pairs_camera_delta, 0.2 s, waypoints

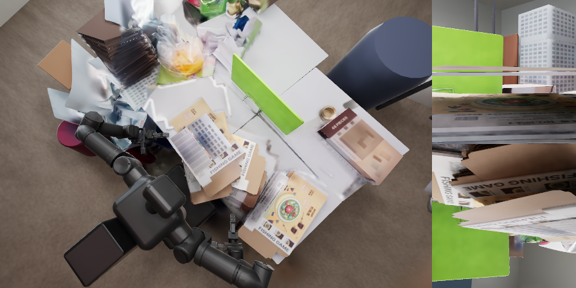R 96 418 1211, 3 -92 39, 1 -39 -92, 26. L -317 -57 1363, 100 -2 0, 0 20 98, 7. Camera 1484, 0 -19 -98

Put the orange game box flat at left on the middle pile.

R: position x=+0 y=+0 z=+0 rotation rx=-0.1 ry=-0.5 rz=-0.3 grip=-1 | L: position x=+52 y=-24 z=+10 rotation rx=+0.4 ry=+3.3 rz=+18.4 grip=-7
